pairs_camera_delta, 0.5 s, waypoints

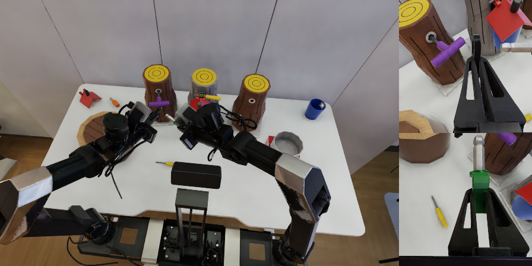R -56 -21 769, -64 -22 74, 60 -74 30, 13. L -142 -56 769, 47 -54 70, 80 59 -8, 5. Camera 865, 3 -55 -83

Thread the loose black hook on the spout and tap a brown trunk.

R: position x=-6 y=+0 z=-1 rotation rx=-0.1 ry=+0.3 rz=+0.1 grip=-13 | L: position x=+7 y=+6 z=+2 rotation rx=-0.3 ry=+0.2 rz=+0.6 grip=-5
